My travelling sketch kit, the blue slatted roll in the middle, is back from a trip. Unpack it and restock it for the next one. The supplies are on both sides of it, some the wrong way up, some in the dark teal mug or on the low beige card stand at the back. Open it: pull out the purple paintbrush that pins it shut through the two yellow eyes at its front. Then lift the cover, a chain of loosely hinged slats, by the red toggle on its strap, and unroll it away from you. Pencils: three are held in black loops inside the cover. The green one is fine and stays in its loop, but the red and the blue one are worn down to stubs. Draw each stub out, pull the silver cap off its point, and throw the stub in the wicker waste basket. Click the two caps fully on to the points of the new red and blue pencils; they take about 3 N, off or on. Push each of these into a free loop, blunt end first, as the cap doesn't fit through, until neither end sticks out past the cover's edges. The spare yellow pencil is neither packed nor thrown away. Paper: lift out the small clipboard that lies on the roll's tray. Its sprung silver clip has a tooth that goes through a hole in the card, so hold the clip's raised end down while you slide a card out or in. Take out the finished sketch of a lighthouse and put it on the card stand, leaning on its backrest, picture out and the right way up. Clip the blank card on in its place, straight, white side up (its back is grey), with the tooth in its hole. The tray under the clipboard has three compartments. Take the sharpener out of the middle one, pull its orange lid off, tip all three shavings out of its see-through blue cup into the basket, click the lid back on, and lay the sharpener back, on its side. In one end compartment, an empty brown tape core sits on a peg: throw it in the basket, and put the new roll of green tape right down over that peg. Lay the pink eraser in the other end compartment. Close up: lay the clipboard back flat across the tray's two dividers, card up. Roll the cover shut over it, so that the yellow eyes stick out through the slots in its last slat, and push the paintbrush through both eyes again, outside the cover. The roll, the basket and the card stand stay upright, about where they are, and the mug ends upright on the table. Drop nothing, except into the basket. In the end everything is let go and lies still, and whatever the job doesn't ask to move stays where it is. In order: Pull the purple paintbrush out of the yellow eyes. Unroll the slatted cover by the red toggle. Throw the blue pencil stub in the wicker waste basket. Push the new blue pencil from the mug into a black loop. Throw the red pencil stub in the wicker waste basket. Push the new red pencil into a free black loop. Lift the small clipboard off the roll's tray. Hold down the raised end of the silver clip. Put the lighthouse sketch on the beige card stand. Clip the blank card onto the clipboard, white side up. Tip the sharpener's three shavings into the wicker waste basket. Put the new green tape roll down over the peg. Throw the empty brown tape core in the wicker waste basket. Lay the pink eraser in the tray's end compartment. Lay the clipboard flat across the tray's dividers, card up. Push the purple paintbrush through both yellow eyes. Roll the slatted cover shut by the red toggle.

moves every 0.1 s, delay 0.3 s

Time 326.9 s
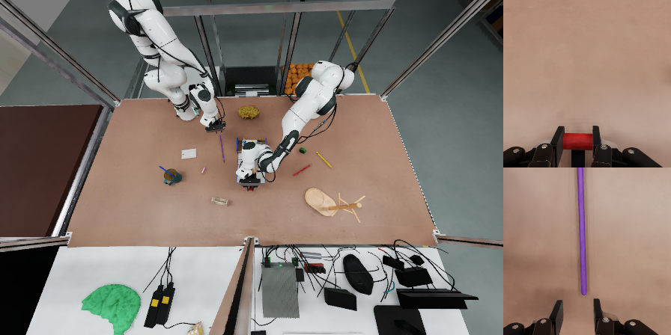C570 R432743411500600502402500482034e373593467 L491753300499587451400499502032e577651401

R495498500 L488514496497504499490
R497499500 L488512496497504499490
L488511496497504499490
L488510497497504499490
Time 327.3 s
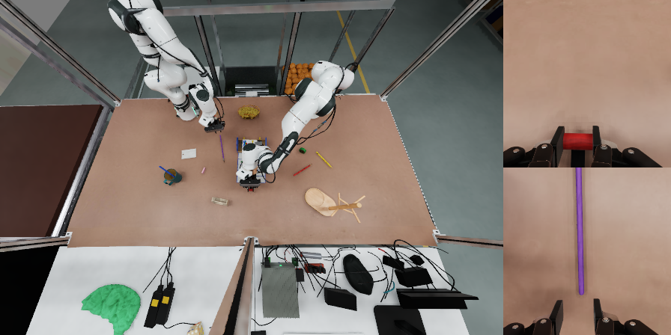C570 R430742410500600501402500481034e373593469 L491755299499587451400499502032e577653401

R502501500 L489509496497504499490
R502501500 L492505496497503499490
R502501500 L496501495
R502501500 L500499496
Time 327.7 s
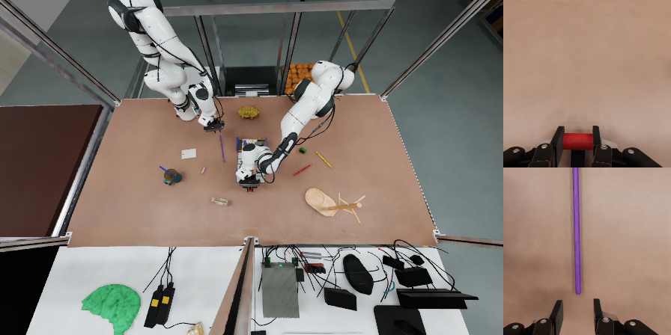C570 R430742410500600500402500481034e372593471 L489758300498587450400499504032e576655401

R502501500 L502499496
R502501500 L503499496
R502501500 L503499497
R502501500 L503499497
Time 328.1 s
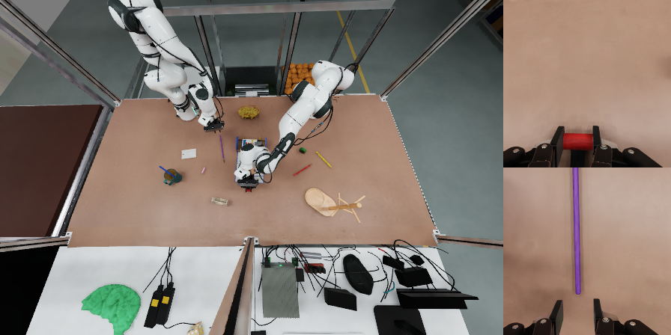C570 R430742410500600500402500481034e372593471 L488758299497586449400500505032e575657401

R502501500 L503499497
R502501500 L503499497
R502501500 L503499497
R502501500 L503499497
R502501500 L503499498
R502501500 L503499498
R502501500 L502499499
